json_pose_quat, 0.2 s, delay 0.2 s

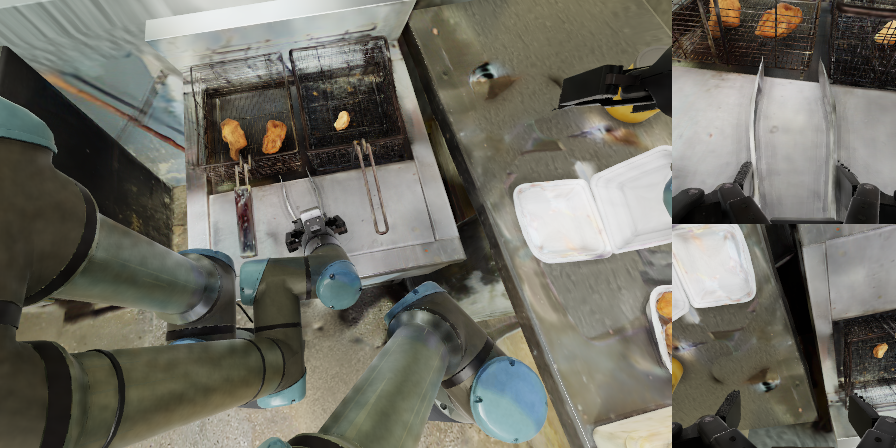R 373 -306 419, 50 -1 -87, 1 100 -1, 87. L 338 100 9, 62 27 -74, 40 -92 0, 69. Camera 75 0 759, 33 5 -94, 5 -100 -3
{"right": {"position": [0.373, -0.306, 0.419], "rotation": [0.257, 0.003, 0.966, -0.004], "gripper": 0.087}, "left": {"position": [0.338, 0.100, 0.009], "rotation": [0.073, -0.913, -0.188, -0.354], "gripper": 0.069}}

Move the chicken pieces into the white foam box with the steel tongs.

{"left": {"position": [0.320, 0.092, 0.043], "rotation": [0.073, -0.913, -0.189, -0.354]}}
